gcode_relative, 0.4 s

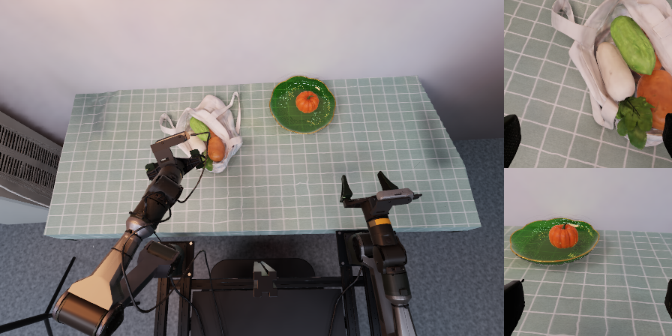R 182 -287 180, 97 4 -24, 5 -100 3, 98. L 269 247 187, 61 9 -79, 24 -97 7, 98. Camera -11 36 941, 30 -1 -95, -6 -100 -1

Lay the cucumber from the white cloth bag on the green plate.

T2 G91 G1 X49.6 Y-36.4 Z-23.0 A2.4 B2.4 C8.0 S98.4
